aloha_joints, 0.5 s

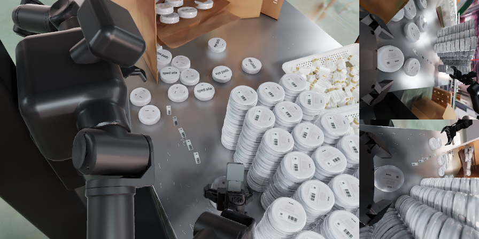R joints 31 -62 -3 -128 -25 26 36, 309 -223 103, 30 64 -70, 91 -42 0, 107. L joints 63 51 20 -100 20 -27 -48, 165 336 47, 35 -74 -57, -90 -43 0, 107. Camera 16 -551 1016, 22 56 -80, 93 -35 1
[1.092, 0.889, 0.345, -1.737, 0.348, -0.471, -0.834, 1.00, 0.541, -1.091, -0.050, -2.232, -0.445, 0.447, 0.625, 1.00]

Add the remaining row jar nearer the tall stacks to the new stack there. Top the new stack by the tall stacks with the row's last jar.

[1.092, 0.889, 0.345, -1.737, 0.348, -0.471, -0.834, 1.00, 0.037, -1.122, 0.278, -2.341, -0.435, 0.632, 0.832, 1.00]
